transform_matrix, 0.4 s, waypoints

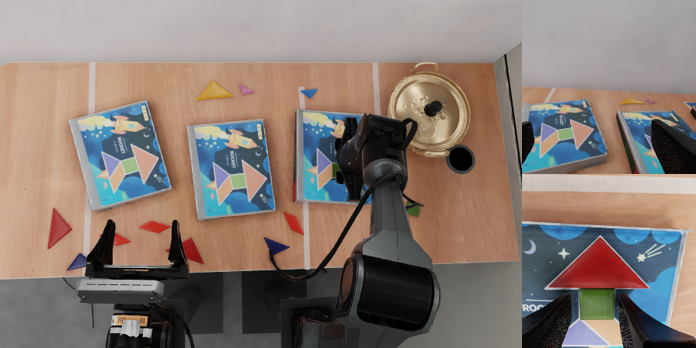R 316 -217 39, -4 0 -100, -100 0 4, 38. L 184 150 157, 98 -2 -20, 0 -100 10, 100. Camera 146 5 853, 19 -7 -98, 1 -100 7
right matrix: -0.002 -0.999 -0.041 0.316 -1.000 0.002 0.005 -0.217 -0.005 0.041 -0.999 0.039; gripper: 0.038
left matrix: 0.199 -0.004 0.980 0.184 0.092 -0.995 -0.023 0.150 0.976 0.095 -0.198 0.157; gripper: 0.100

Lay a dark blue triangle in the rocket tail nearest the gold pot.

right matrix: 0.455 -0.890 -0.029 0.244 -0.890 -0.455 0.002 -0.237 -0.015 0.025 -1.000 0.060
left matrix: 0.198 -0.004 0.980 0.184 0.093 -0.995 -0.023 0.150 0.976 0.096 -0.197 0.157
